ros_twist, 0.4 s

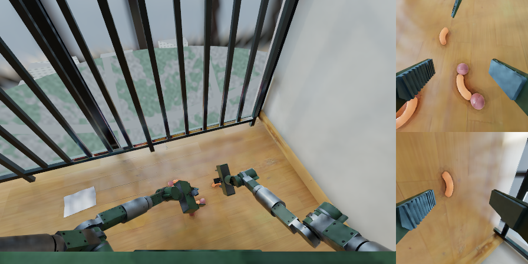R 626 -126 112, 47 15 -87, 83 25 49, 86. L 518 -8 101, 24 -60 -76, -93 -38 0, 86. Base. Camera 143 2 1121, 63 0 -77, 0 -100 0

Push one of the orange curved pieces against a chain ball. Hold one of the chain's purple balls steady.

right_twist: {linear: {x: 0.002, y: -0.002, z: -0.041}, angular: {x: -0.14, y: 0.26, z: 0.04}}
right_gripper: {position: 0.073}
left_twist: {linear: {x: 0.002, y: 0.003, z: -0.025}, angular: {x: -0.01, y: 0.01, z: 0.01}}
left_gripper: {position: 0.076}
cmd_vel: {linear: {x: 0.000, y: 0.000}, angular: {z: -0.005}}
